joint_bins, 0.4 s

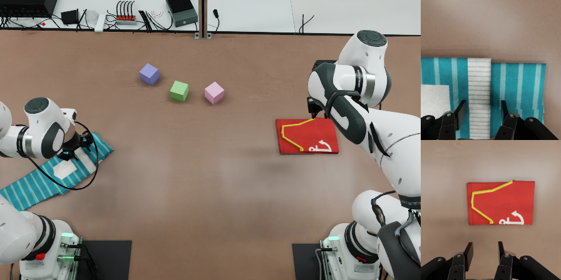R joints -30 -35 44 -144 27 115 -4, 380 -398 261, 0 1 -100, 2 -100 -1, 41. L joints -38 0 28 -167 -6 167 -47, 328 478 25, 0 -3 -100, 67 -74 2, 54. Camera -147 -15 1145, 44 -1 -90, 1 -100 2

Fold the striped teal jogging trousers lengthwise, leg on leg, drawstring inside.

128 128 128 128 128 128 128 116 132 134 118 130 105 131 145 155
